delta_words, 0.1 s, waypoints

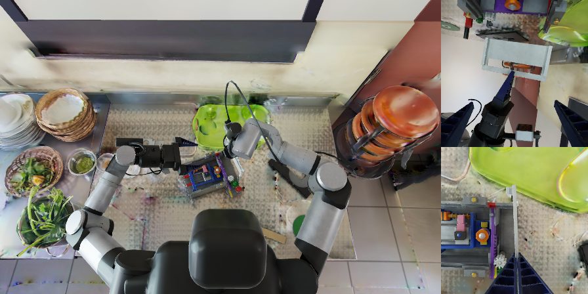R 78 990 420, -13 95 28, 91 0 41, 4. L -77 959 394, 91 38 15, -22 15 96, 102. Camera 1171, 2 91 41, 100 -2 0

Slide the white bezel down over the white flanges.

R right 7 down 18 near 1 tipnear 2 cw 5 tipright 1 close 4 L right 0 tipaway 0 open 1
